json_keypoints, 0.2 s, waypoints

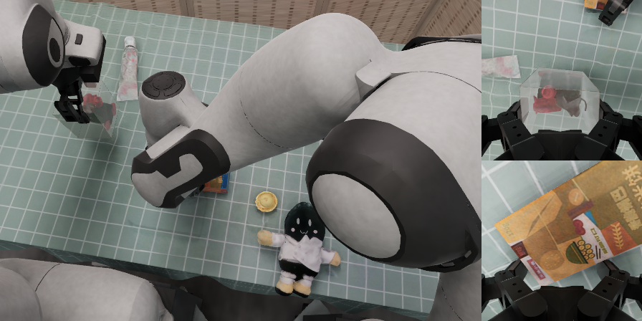R 291 216 12, -15 6 -99, -43 -90 1, 85. L 386 406 157, -1 -1 -100, -99 -16 1, 78. Camera 28 23 827, 38 6 -92, 16 -99 0
{"right": {"points": [308.9, 209.2, 130.4, 313.1, 263.8, 11.4, 268.2, 168.9, 12.6]}, "left": {"points": [387.1, 406.7, 277.1, 338.0, 397.8, 157.5, 434.3, 413.8, 156.7]}}

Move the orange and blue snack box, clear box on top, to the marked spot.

{"right": {"points": [329.0, 176.3, 135.3, 331.7, 232.3, 16.9, 288.4, 136.7, 17.2]}, "left": {"points": [387.1, 406.7, 277.0, 357.8, 401.1, 157.2, 414.5, 410.5, 156.7]}}
